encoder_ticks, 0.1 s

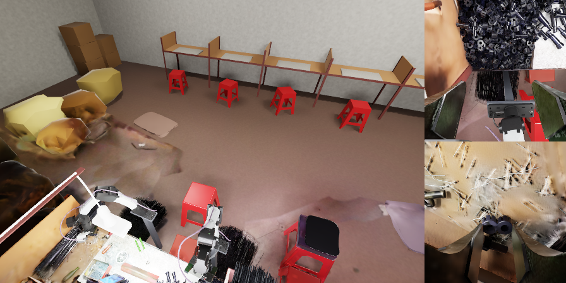R joints -46 116 77 -47 -22 -79, 282 -556 -3, 30 22 -93, 56 -83 -1, 36. L joints 10 85 111 -86 5 11, 279 351 310, 51 1 -86, -3 -100 -3, 87. Camera 534 513 1500, -69 -28 -67, -38 93 0
1524,3373,2928,1508,1801,1151,36,2162,3013,3311,1068,2102,2171,87

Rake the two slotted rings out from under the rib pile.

1533,3330,2971,1422,1806,1161,0,2162,3013,3311,1068,2102,2171,87
